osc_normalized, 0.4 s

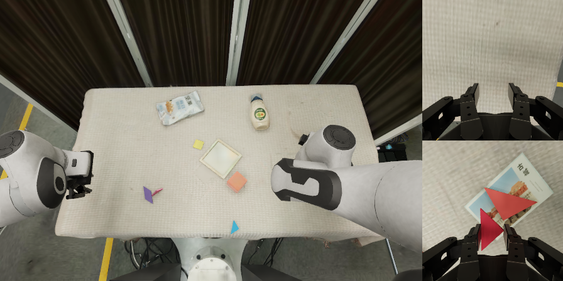R 400 -291 67, -1 0 -100, -43 -90 1, 31. L 361 400 111, 0 0 -100, -99 -11 0, 42. Camera 183 -17 866, 40 2 -92, 1 -100 -1

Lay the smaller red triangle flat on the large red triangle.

[0.060, -0.163, -0.072, 0.006, 0.004, 0.197, 1.00, 0.000, 0.000, 0.000, 0.000, 0.000, 0.000, 0.02]
